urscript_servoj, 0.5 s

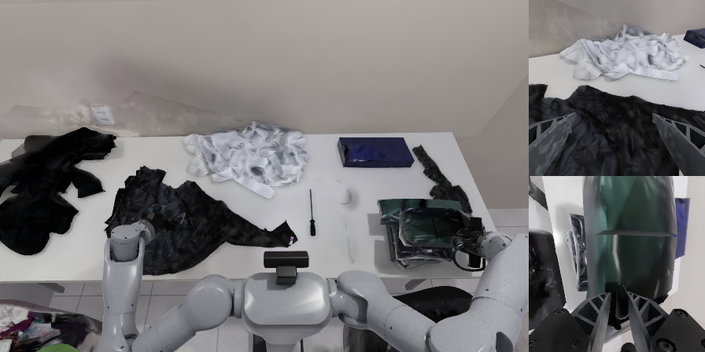R joints -52 69 26 -108 37 -39 42, 187 -546 322, 54 -5 -84, 83 -7 55, 14. L joints 151 -37 -160 -120 -57 41 -38, 353 395 206, 76 -32 -57, -38 -92 1, 83. Camera -200 39 1247, 56 1 -83, -1 -100 -2
servoj([-0.9038, 1.2002, 0.4556, -1.8786, 0.6423, -0.6765, 0.7361]) # right
rq_move(213) # right
servoj([2.6403, -0.6419, -2.7911, -2.0875, -0.9924, 0.7173, -0.6586]) # left
rq_move(0) # left

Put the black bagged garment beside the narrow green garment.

servoj([-0.8763, 1.1029, 0.2480, -2.1117, 0.3263, -0.4681, 0.4023]) # right
rq_move(255) # right
